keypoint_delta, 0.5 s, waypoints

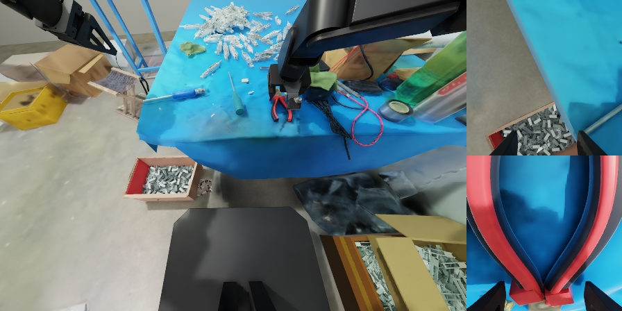R 148 283 375, 1 97 26, -100 1 2, 55. L -344 163 420, 21 86 47, 91 0 -41, 41. Base. Camera 306, -1 88 48, 100 1 0

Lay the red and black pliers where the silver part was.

R500502499506499498497500498 L498492497505499502497498506 B500500500
